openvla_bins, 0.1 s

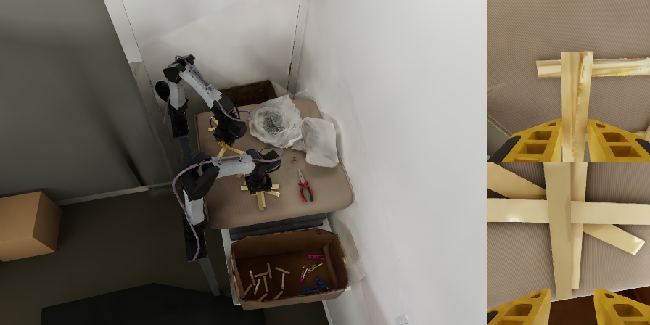R 71 122 1351, 14 53 84, 98 -17 -5, 31. L -81 -83 1481, 0 55 84, 91 35 -23, 18. Camera 1262, 0 -54 -84

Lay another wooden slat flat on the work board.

128 128 128 128 128 128 85 127 128 130 129 127 128 36
